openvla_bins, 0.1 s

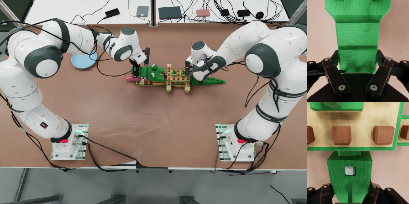R 339 -161 1233, 26 42 87, 6 -91 42, 59. L -104 -211 1176, 7 42 90, -6 91 -42, 75. Camera 1087, -2 -42 -91

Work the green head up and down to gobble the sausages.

131 128 128 128 128 128 54 128 128 128 128 128 128 102
